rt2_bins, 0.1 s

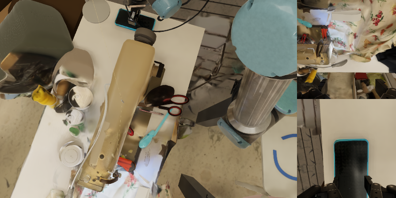R 555 -447 53, 12 -2 -99, 1 100 -2, 51. L 367 296 439, 49 -2 -87, 0 100 -2, 88. Camera 358 5 841, 5 -17 -98, -95 -30 0

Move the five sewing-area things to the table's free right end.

0 126 128 128 128 128 128 108 128 128 128 128 128 128 0
